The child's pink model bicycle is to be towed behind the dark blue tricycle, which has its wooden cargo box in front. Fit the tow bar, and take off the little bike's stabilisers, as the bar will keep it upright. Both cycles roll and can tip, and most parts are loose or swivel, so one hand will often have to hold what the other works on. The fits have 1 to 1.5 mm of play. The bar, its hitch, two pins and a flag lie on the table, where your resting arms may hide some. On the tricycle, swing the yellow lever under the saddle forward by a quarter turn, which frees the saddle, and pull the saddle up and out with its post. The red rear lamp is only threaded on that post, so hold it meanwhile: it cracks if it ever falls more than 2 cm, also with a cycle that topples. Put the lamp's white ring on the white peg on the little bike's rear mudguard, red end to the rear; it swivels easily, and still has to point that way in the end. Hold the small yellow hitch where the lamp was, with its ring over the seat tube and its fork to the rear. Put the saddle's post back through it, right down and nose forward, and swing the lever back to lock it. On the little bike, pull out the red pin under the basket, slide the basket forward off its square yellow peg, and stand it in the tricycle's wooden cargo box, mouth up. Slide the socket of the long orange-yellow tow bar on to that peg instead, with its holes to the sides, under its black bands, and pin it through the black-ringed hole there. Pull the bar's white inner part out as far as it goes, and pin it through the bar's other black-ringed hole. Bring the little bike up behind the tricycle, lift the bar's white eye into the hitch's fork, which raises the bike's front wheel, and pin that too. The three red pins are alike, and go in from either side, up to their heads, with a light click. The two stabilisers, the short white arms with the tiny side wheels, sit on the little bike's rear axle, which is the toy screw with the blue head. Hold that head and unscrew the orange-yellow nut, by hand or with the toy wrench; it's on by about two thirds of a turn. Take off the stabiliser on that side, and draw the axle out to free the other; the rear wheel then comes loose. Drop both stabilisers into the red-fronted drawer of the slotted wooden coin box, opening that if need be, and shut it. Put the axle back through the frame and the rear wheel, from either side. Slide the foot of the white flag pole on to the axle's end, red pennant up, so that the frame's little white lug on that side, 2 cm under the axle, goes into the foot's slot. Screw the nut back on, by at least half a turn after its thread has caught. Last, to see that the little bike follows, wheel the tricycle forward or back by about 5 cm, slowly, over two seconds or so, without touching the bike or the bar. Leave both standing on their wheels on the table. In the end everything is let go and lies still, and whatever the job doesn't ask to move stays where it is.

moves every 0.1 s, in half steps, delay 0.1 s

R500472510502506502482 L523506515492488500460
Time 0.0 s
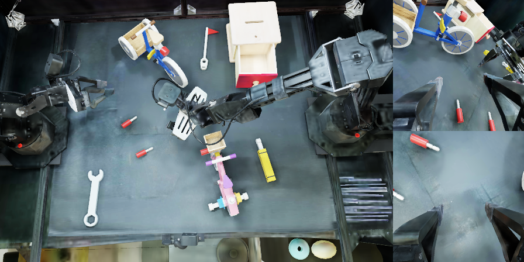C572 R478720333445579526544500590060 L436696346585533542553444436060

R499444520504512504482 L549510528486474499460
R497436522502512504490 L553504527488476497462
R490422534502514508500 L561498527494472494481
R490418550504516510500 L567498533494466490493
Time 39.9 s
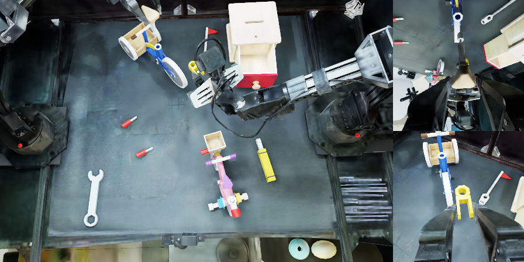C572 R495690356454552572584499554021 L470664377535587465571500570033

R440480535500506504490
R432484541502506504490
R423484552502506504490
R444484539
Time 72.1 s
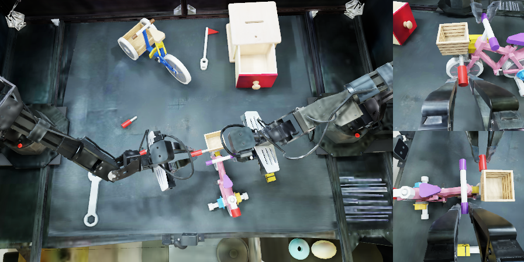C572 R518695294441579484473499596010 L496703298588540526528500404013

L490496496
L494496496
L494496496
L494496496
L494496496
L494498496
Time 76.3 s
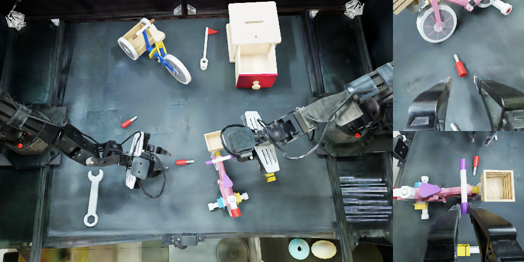C572 R518695294441579484473499596010 L478716295580560501476533409031

L524450505512534505527
L538434506498530508527
L556416509483526513516
L565410513477524517500
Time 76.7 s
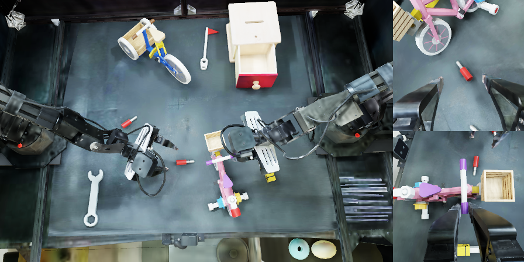C572 R518695294441579484473499596010 L481710297575566488456535418057

L554422511492530510500
L540440504508536500500
L526460497520538497500
L522470495524536495500
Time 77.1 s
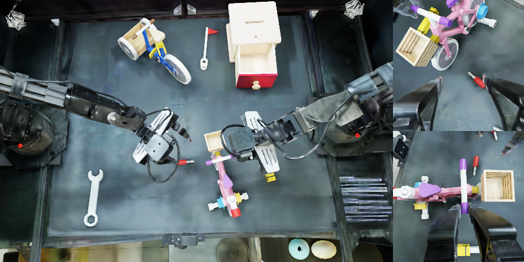C572 R518695294441579484473499596010 L489700299566570474439531427058

L522472499526534493500
L520474501526534493500
L520474501526534493500
L520476501526532493500
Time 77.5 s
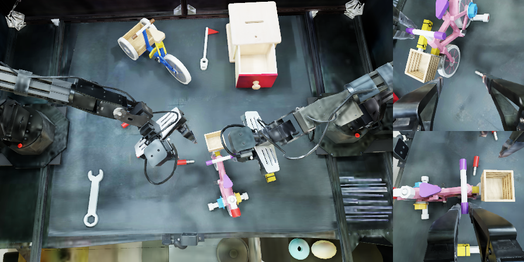C572 R518695294441579484473499596010 L491698299562573472425543449058

L520476501526532493500
L520476499528534493500
L520476501528534493500
L520474503526532493500
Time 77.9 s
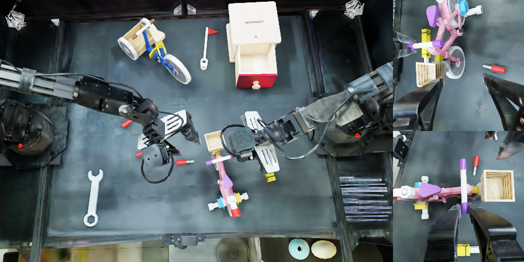C572 R518695294441579484473499596010 L493696300557577472418552475058

L520476501526532493500
L520474501526532493500
L520476501528532495500
L520474501528532495500
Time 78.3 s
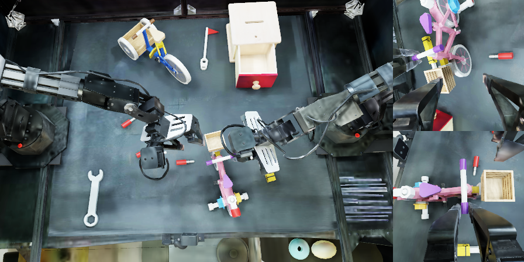C572 R518695294441579484473499596010 L495694301554580474417556503058

L518476499528534495500
L518476497528534495500
L518476495528534495500
L520474495528534495500
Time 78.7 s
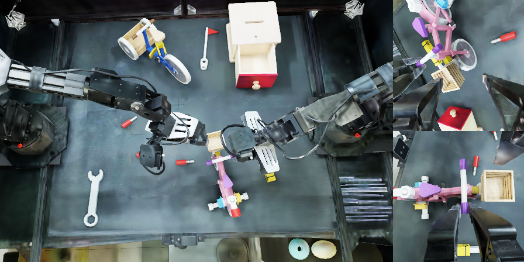C572 R518695294441579484473499596010 L497692303549584479421554531058

L518476493528534497500
L518476493528534497500
L518478493528534499500
L520478491528534497500
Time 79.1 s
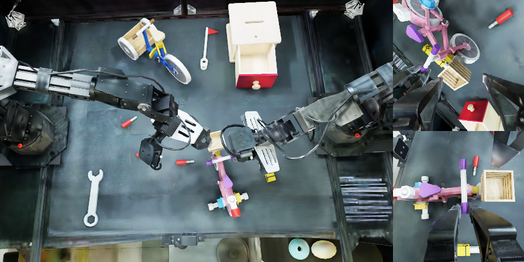C572 R518695294441579484473499596010 L500690304545588484431546556058

L520480491528532499500
L522482493530532499500
L522488493530532501500
L522486493530534501500
